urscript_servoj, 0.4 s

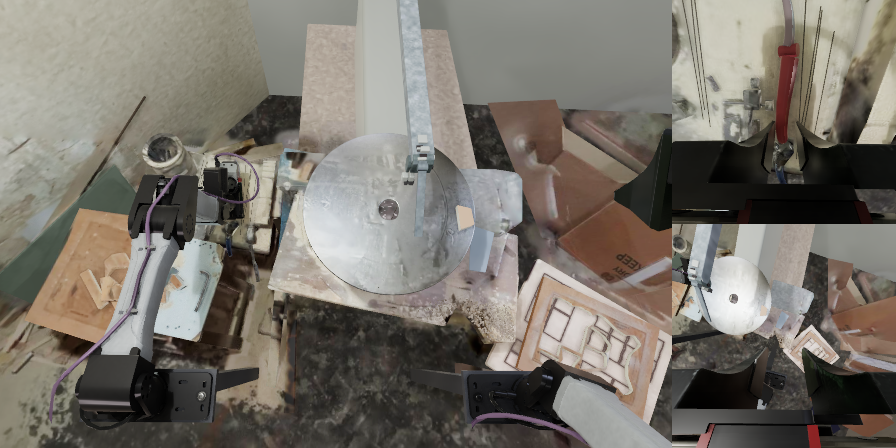R joints -19 69 91 -76 -22 -27, 246 -343 720, 63 17 -75, 26 -97 0, 54. L joints 0 194 114 21 -1 -1, 474 307 18, 52 1 -86, 1 -100 -1, 31. Camera 61 16 1135, 31 -1 -95, 1 -100 1
servoj([-0.3323, 1.1997, 1.5803, -1.3237, -0.3779, -0.4682]) # right
rq_move(98) # right
servoj([-0.0086, 3.3822, 1.9911, 0.3632, -0.0136, -0.0154]) # left
rq_move(164) # left

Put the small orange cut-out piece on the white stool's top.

servoj([-0.0057, 3.0744, 1.5430, 0.5019, -0.0069, -0.0070]) # left
rq_move(160) # left
